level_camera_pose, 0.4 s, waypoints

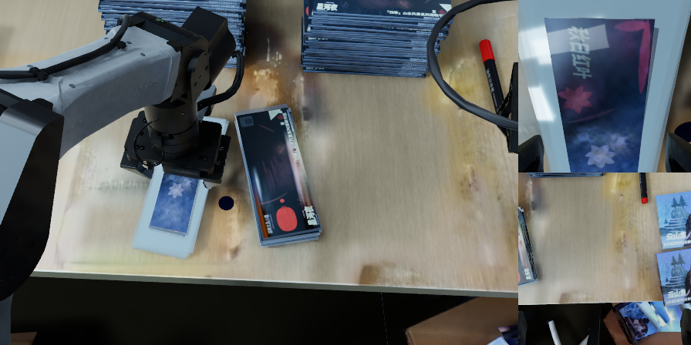R 276 395 261, 2 88 47, 100 -1 -4, 98. L -71 679 345, -1 100 -2, 99 1 -16, 76. Camera 714, 4 89 46, 100 -5 0
R569599315502588547600499496098 L482670336499600498599501484076

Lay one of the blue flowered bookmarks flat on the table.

L482671337499600498599500484075
